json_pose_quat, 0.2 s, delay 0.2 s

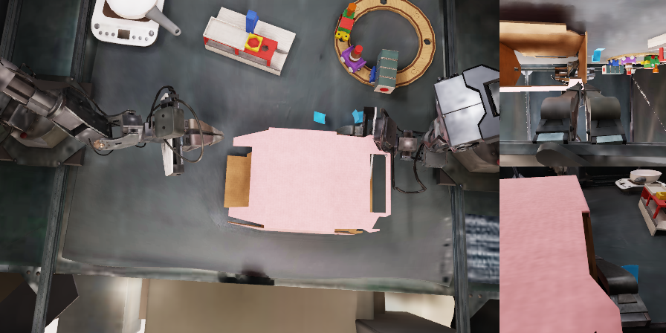R -14 -129 46, 7 98 -18, 100 -8 -3, 2. L -37 88 114, 14 -91 -39, 99 14 2, 0. Camera -259 20 928, 20 0 -98, 6 -100 1
{"right": {"position": [-0.014, -0.129, 0.046], "rotation": [0.441, -0.571, -0.516, -0.463], "gripper": 0.002}, "left": {"position": [-0.037, 0.088, 0.114], "rotation": [0.422, 0.553, 0.625, -0.354], "gripper": 0.000}}

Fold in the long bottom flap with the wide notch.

{"right": {"position": [-0.015, -0.129, 0.046], "gripper": 0.000}, "left": {"position": [-0.048, 0.052, 0.112], "rotation": [0.441, 0.516, 0.636, -0.367]}}
